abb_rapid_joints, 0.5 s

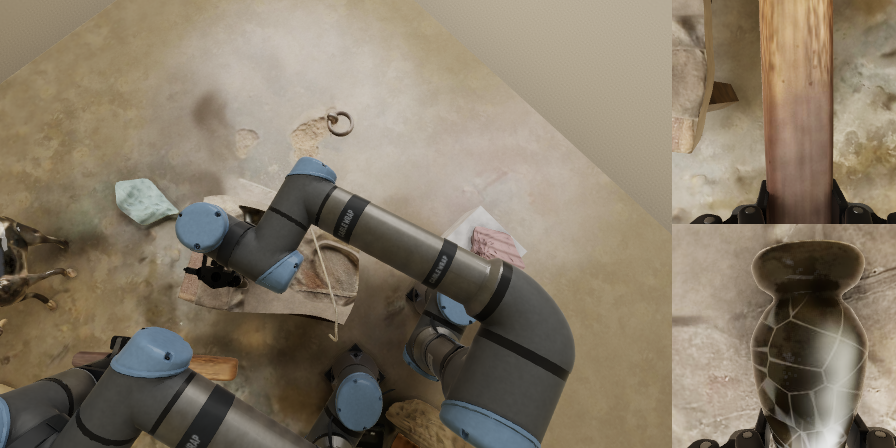R joints 109 -85 92 -101 -89 254, 471 126 287, 5 4 -100, 82 56 6, 51. L joints 104 -95 87 -82 -90 152, 401 420 388, 0 0 -100, -68 74 0, 41. Camera 266 14 1059, 12 -11 -99, -68 -74 0
T_ROB_R: MoveAbsJ [108.6,-85.0,91.9,-100.6,-88.7,253.8], vmax, fine, tool0;
T_ROB_R: g_MoveTo 51.0;
T_ROB_L: MoveAbsJ [104.4,-95.4,86.7,-81.5,-89.9,151.6], vmax, fine, tool0;
T_ROB_L: g_MoveTo 41.1;

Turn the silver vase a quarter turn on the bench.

T_ROB_R: MoveAbsJ [108.5,-85.0,91.8,-100.6,-88.6,253.8], vmax, fine, tool0;
T_ROB_R: g_MoveTo 87.2;
T_ROB_L: g_MoveTo 1.3;
